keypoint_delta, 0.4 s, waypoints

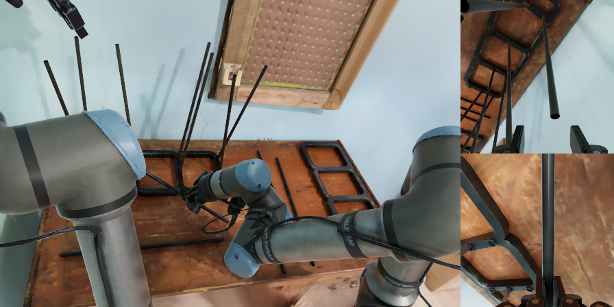R 36 800 615, -44 83 33, -24 25 -94, 11. L -295 429 798, 31 90 30, -69 0 72, 46. Camera 920, 14 69 71, 98 -20 0

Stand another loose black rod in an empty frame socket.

R526485485469434550461430575 L544489481500499503506498496
